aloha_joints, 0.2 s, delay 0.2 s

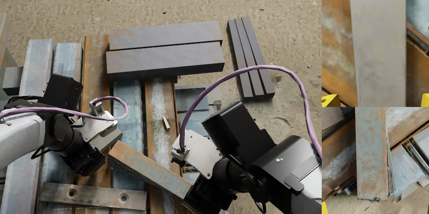R joints 36 83 60 -44 -9 -21, 247 -66 122, 21 35 -91, 86 -52 0, 72. L joints -13 105 61 -35 8 33, 341 180 20, 17 -18 -97, -72 -69 0, 58. Camera 48 9 735, 50 1 -86, 1 -100 0
[-0.220, 1.832, 1.072, -0.607, 0.141, 0.567, 0.62, 0.633, 1.452, 1.042, -0.775, -0.159, -0.364, 0.77]

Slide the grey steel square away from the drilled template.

[-0.222, 1.839, 1.054, -0.590, 0.135, 0.549, 0.00, 0.633, 1.452, 1.042, -0.775, -0.159, -0.364, 0.77]
